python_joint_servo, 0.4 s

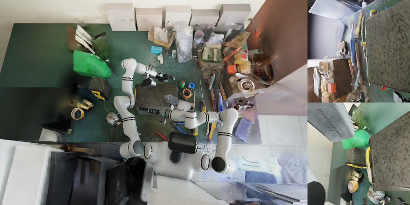R joints 90 91 -120 -106 -112 -55 288, 245 224 295, 14 81 -57, 10 -58 -81, 63. L joints -75 -76 75 26 96 101 -16, 475 102 289, 13 -74 -66, -7 66 -75, 63. Camera -19 109 1403, 28 6 -96, 17 -98 -1
right.servo_j([1.563, 1.582, -2.091, -1.845, -1.960, -0.964, 5.029])
right.gripper.move(0.063)
left.servo_j([-1.302, -1.326, 1.304, 0.453, 1.675, 1.762, -0.288])
left.gripper.move(0.063)

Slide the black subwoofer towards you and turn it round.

right.servo_j([1.561, 1.525, -2.027, -1.880, -1.891, -1.010, 5.016])
right.gripper.move(0.064)
left.servo_j([-1.292, -1.301, 1.289, 0.522, 1.664, 1.767, -0.315])
left.gripper.move(0.064)
